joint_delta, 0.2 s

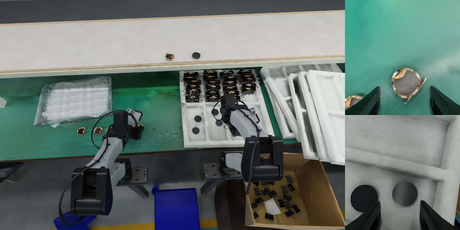R joints -1 68 33 -48 32 75, 183 -323 70, 10 -53 -84, -98 -20 0, 45. L joints -4 55 15 -14 11 15, 233 182 42, 57 -23 -79, -39 -92 -1, 57. Camera -190 24 918, 48 -3 -88, -6 -100 0

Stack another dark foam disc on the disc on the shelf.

R489506498501513503501 L509494500500522507501
